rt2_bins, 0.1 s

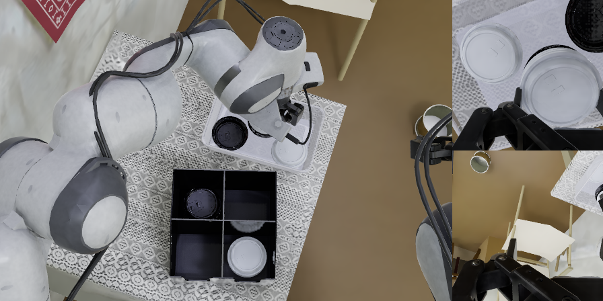R 351 -356 392, 48 0 -88, -3 100 -2, 88. L 545 -116 62, 0 -1 -100, 63 78 0, 79. Camera 76 5 1221, 31 -2 -95, -5 -100 0

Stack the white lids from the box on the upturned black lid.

0 128 128 128 128 128 128 0 128 128 128 128 128 128 76
